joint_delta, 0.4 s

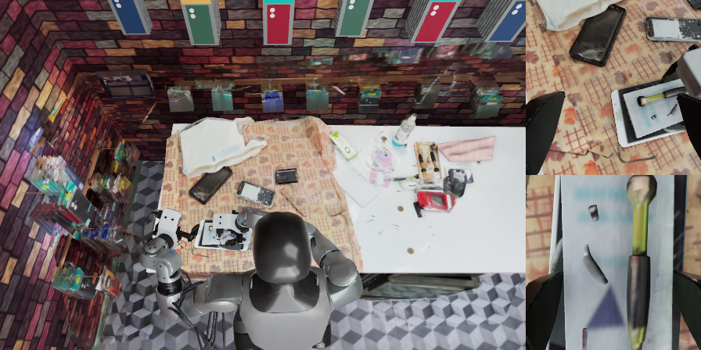R joints -83 11 59 37 25 54 33, 233 173 26, 0 52 -86, 100 -3 -2, 73. L joints -4 49 54 -43 1 84 -82, 218 287 173, 75 -28 -60, -35 -94 -1, 82. Camera -127 40 1065, 49 1 -87, -1 -100 -2

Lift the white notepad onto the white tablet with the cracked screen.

R505516511536488458505497
